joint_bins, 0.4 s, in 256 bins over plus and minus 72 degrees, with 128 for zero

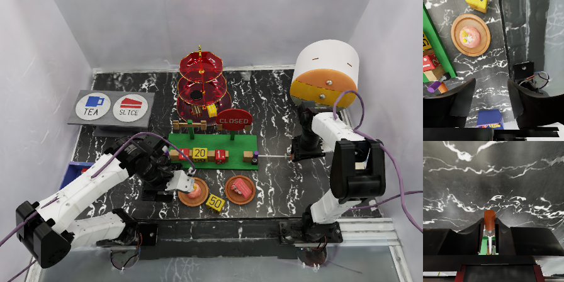R joints 2 91 58 -58 10 94, 261 -294 48, -2 -18 -98, -100 4 1, 20. L joints -39 62 55 -73 21 60, 107 171 131, -12 -37 -92, -98 21 4, 63. Camera -189 3 940, 51 1 -86, -1 -100 -2

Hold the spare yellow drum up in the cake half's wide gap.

128 128 128 128 128 128 22 98 163 139 154 127 120 172
